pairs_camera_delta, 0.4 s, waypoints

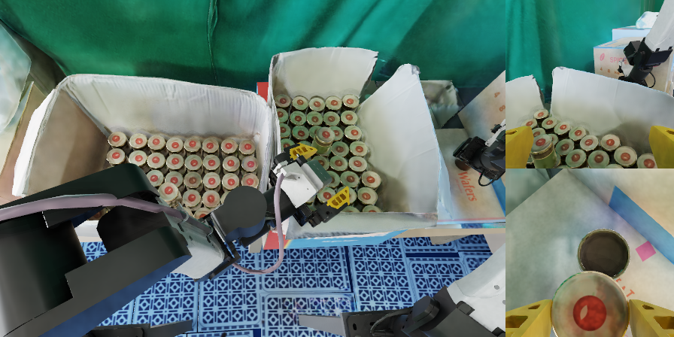R 614 -29 762, 38 -4 92, 75 60 -28, 48. L 128 6 481, 83 -51 24, 56 77 -30, 80. Camera 888, 3 -46 -89

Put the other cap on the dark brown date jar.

R: position x=+3 y=-4 z=-1 rotation rx=+0.7 ry=+0.5 rz=-0.4 grip=-6 | L: position x=+0 y=+1 z=+0 rotation rx=-0.2 ry=+0.3 rz=-0.1 grip=-1
